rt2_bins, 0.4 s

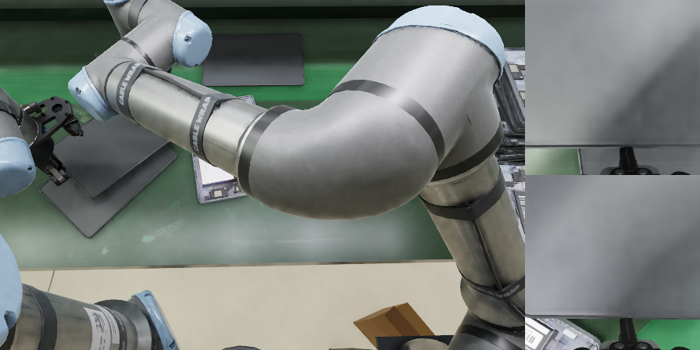R 593 198 43, 0 -1 -100, 73 68 0, 0. L 403 400 42, -1 0 -100, -73 -69 0, 0. Camera 80 -4 747, 41 -2 -91, -2 -100 1

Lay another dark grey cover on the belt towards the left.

0 137 123 128 128 127 116 255 147 130 128 129 127 117 254
